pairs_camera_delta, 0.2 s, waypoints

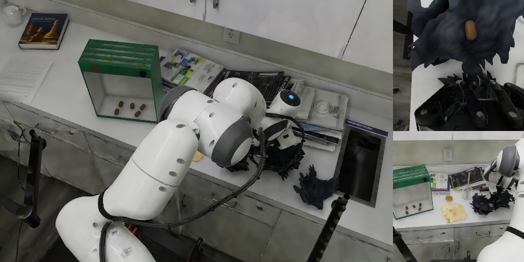R 241 77 1389, -13 52 84, 29 -79 54, 30. Camera 1227, 0 -60 -80

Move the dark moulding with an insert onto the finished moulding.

position x=+2 y=+7 z=+14 rotation rx=+1.0 ry=-0.9 rz=-1.1 grip=-30
